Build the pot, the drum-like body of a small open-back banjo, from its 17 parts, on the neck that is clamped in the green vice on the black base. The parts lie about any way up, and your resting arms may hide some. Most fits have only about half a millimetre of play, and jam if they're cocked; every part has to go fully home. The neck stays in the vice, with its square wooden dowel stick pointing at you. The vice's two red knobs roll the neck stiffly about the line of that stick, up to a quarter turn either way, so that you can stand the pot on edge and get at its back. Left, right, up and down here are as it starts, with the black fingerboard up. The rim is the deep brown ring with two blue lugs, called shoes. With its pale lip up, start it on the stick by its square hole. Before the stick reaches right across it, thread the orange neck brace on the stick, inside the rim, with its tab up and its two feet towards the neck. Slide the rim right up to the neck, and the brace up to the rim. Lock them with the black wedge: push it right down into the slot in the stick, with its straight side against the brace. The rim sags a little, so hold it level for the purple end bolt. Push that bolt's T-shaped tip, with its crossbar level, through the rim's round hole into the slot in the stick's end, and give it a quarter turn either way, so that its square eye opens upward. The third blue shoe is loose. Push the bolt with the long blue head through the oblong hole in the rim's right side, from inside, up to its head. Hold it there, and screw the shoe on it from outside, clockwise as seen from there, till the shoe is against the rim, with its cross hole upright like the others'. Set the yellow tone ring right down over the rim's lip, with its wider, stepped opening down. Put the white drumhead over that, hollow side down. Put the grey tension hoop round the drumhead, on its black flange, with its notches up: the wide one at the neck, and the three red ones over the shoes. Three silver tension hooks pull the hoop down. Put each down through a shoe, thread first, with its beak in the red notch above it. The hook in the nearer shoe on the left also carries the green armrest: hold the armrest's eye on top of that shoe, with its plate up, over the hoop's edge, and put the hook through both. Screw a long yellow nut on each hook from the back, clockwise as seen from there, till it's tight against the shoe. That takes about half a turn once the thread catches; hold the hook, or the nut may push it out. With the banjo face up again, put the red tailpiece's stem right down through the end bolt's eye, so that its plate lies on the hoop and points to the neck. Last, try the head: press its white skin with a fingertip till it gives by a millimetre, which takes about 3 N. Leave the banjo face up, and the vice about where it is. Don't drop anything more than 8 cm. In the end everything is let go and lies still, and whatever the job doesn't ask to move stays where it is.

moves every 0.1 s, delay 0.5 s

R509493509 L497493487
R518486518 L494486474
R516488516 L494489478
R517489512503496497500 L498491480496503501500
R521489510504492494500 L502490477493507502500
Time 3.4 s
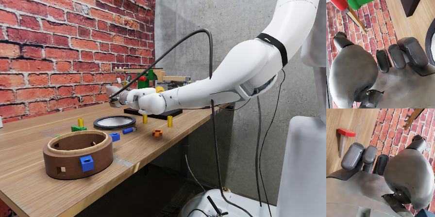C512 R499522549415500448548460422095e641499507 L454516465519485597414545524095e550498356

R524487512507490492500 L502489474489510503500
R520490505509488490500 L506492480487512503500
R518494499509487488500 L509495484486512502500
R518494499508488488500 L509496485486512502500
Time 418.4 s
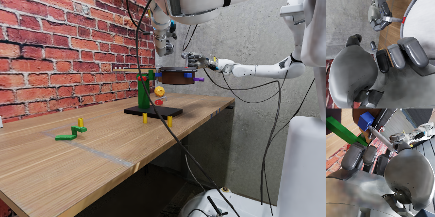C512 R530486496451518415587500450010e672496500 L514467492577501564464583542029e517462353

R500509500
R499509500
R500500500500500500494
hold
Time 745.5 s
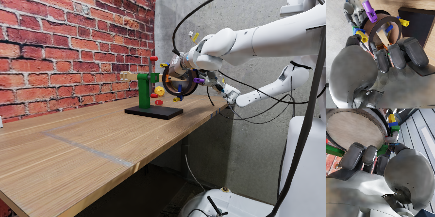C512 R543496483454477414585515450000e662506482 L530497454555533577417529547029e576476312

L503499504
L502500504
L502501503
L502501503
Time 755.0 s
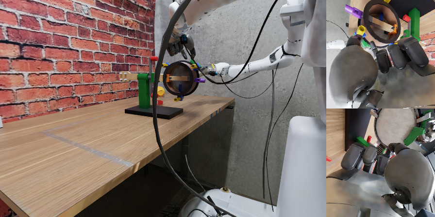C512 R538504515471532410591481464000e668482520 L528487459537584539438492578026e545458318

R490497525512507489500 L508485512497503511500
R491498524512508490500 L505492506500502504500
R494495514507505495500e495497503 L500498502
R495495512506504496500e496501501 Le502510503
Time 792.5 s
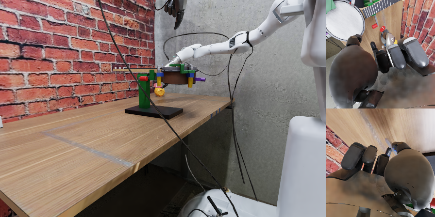C512 R497527552498600508599504486005e615463534 L514451480469595498496501600029e507425366

R503469472481502502498
R504469466482500501498
R506469461482498499498
R507468457483496498498
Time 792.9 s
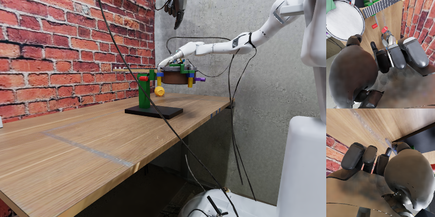C512 R498516544494599487598503480005e619464535 L514451480469595498496501600029e507425366

R508468455484495498498
R508469453484494498498
R509470452484493497498
R509471452484493497498
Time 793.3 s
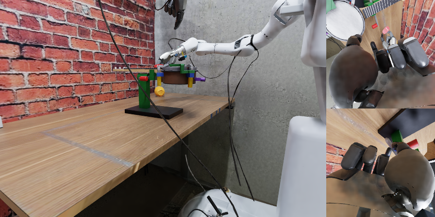C512 R500504532493592461598498478005e622467534 L514451480469595498496501600029e507425366

R509470452484494497498
R510471452484493496498
R511471451484493495498
R511471451484493494498
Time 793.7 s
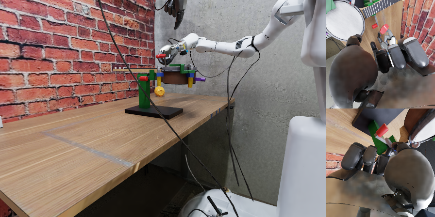C512 R503491514500580440599490487005e623469533 L514451480469595498496501600029e507425366

R512470451484492494498
R507482470491495497498
R503494490497498500498
hold
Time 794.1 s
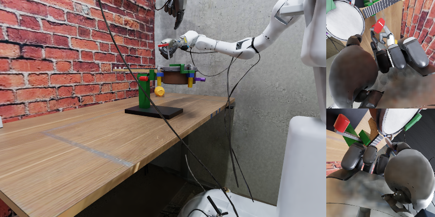C512 R507478493512561422598481500005e623472531 L514451480469595498496501600029e507425366

hold
hold
hold
hold
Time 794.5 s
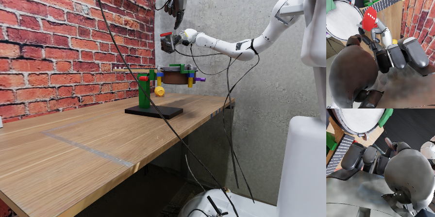C512 R510470480520549415597477510005e621473530 L514451480469595498496501600029e507425366

hold
L497511499500498500500
L494520499500496500500
L495522498499496499500
L496519498
L496516499500498499500
L496515499
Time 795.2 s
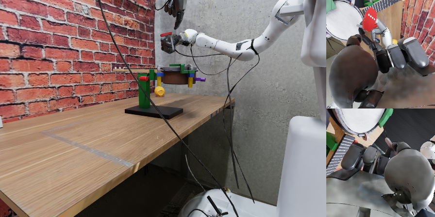C512 R510470481520549415597477510005e621474530 L514451480469595498496500600029e507426366

L498513499500498499500
L499508499
L499507499
L498508499500499500500
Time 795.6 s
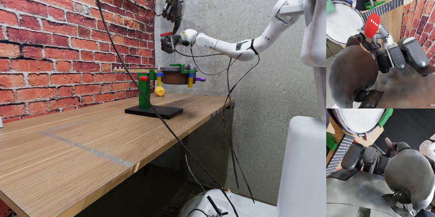C512 R510470481520549415597477510005e621474530 L512457480469595497492500600029e507428364

L498510499499498500500
L498510499
L499508499
L500505499
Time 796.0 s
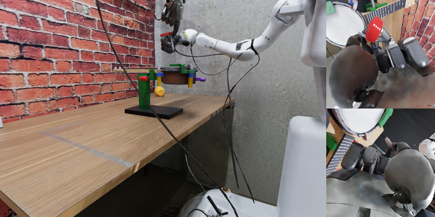C512 R510470481520549415597477510005e621474530 L511461480469595497490500599029e507430363

L500503499
L500502499
L500502499
hold
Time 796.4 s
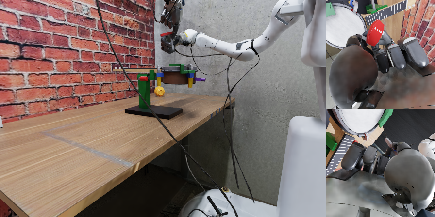C512 R510470481520549415597477510005e621474530 L510464480469595496488501599029e507431362

L501501500501499499500
L501501500
hold
hold
hold
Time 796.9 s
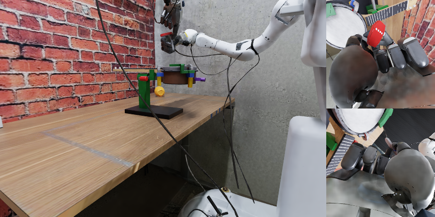C512 R510470481520549415597477510005e621474530 L510464480469595495488501599029e507432362

hold
hold
hold
L499499500499500499500
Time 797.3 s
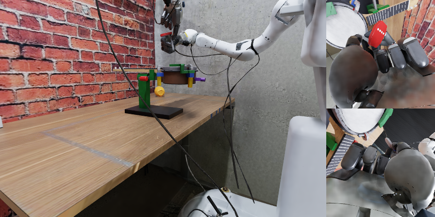C512 R510470481520549415597477510005e621474530 L510465479470595496487500599029e508432362

hold
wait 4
L501500500500501500472
L501500500500501500472
hold
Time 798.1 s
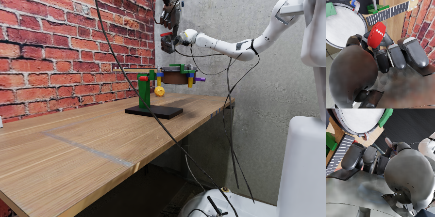C512 R510470481520549415597477510005e621474530 L510465479471596495487501599029e508432362

hold
hold
hold
hold
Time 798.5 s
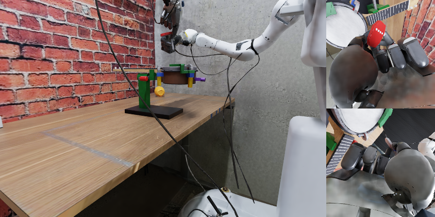C512 R510470480520549415597477510005e621474530 L510464480471596496488501599006e508432362

hold
hold
R499501500501500500527
R499500500501500500527
R500500500500500500517
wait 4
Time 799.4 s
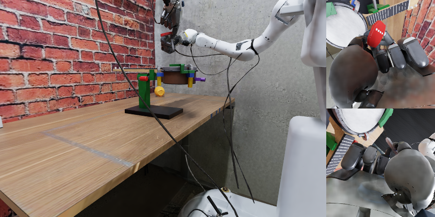C512 R510471481520550415597477510023e621474530 L510465479471596495488501599006e507432362

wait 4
R498495508
R497491515
R495488517
R496491510
R497493508
R498494508e499490506
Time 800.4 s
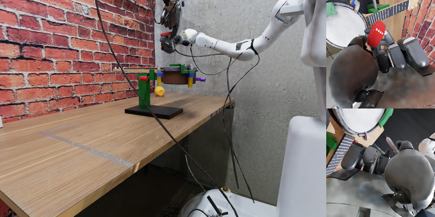C512 R510470481520549415597477510025e621473530 L510465479471596495488501599006e507432362

R497493509e499489506
R497495509
R497495507
R498494507
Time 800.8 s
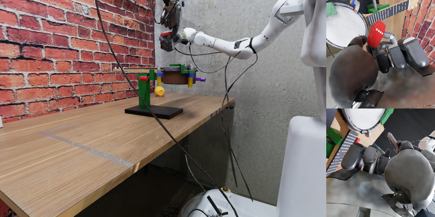C512 R509468486520549415597477510025e619471531 L510465479471596495488501599006e507432362

R498494507
R498496505
R499497503e501493504
R500498500e502494504
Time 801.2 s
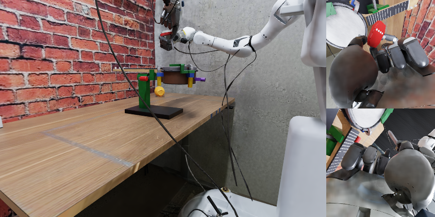C512 R509466489521549415597477510025e618468532 L510464480471596496488501599006e507432362

hold
hold
hold
hold
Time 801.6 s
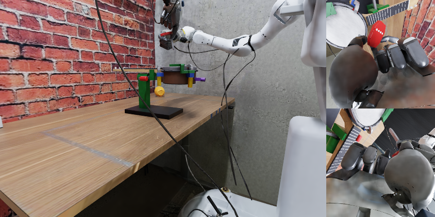C512 R508464491520549415597477510025e618467533 L510464480471596496488501599006e507432362

hold
hold
hold
hold
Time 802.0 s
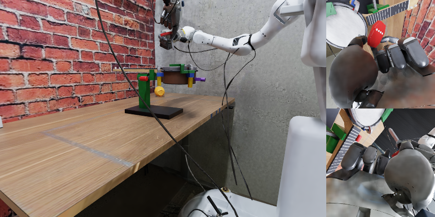C512 R508464491520549415597477510025e620466534 L510464480471596496488501599006e508432362

R514503498497503498500 L508504497501504502497
R528506495493505497500 L517507494501509503497
R538512494492506495500 L522509491501512503497
R526511495495504496500 L513505495501508502497
R526510495497504496500 L512505495501507502497
R531508494497506496500 L517507493502510503497
R538512494498507495500 L522509491502512503497
R526511495499504496500 L513506494501507502497
R526510495501505495500 L513506494501507502497
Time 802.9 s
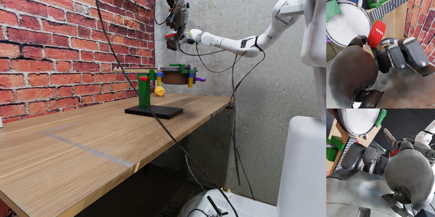C512 R517466489516541410596474505025e632468535 L516467477467595500500500600006e508433359

R531508495502507494500 L517508493502510503497
R539511492503508493500 L522511490502512503497
R526511493502505495500e534488492 L514507494501507502497
R527514492505504494500e530494488 L514508493502508502497
